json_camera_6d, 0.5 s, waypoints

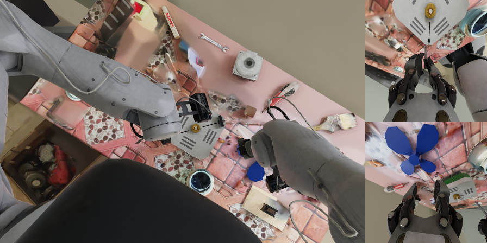R 193 66 984, -2 8 100, -94 35 -5, 43. L -49 21 936, 0 15 99, 27 95 -14, 7. Camera 1078, 0 -15 -99
{"right": {"position": [0.193, 0.066, 0.984], "rotation": [0.350, 0.934, -0.066, -0.936, 0.348, -0.049], "gripper": 0.043}, "left": {"position": [-0.049, 0.021, 0.936], "rotation": [0.963, -0.265, 0.040, 0.268, 0.952, -0.144], "gripper": 0.007}}

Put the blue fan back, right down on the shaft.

{"right": {"position": [0.222, 0.087, 1.002], "rotation": [0.379, 0.918, -0.116, -0.925, 0.375, -0.054], "gripper": 0.044}, "left": {"position": [-0.029, 0.015, 0.941], "rotation": [0.958, -0.240, 0.155, 0.262, 0.954, -0.143], "gripper": 0.000}}
